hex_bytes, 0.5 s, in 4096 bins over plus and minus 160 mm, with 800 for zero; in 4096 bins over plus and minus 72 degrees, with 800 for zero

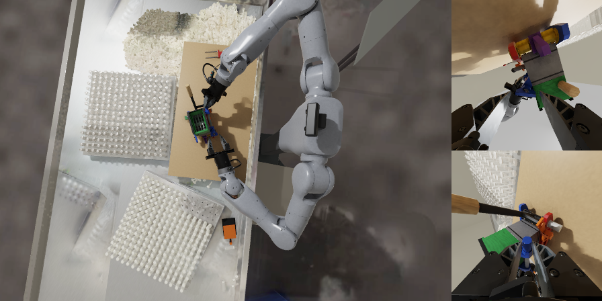R -92 980 275, -50 63 -59, 68 71 19, 16. L -50 978 131, -28 3 96, -90 -35 -26, 52. Camera 1167, 0 100 7, 100 0 0

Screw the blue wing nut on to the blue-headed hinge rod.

7E8805804800800800FFF81583E7FE82A7F316F5BB
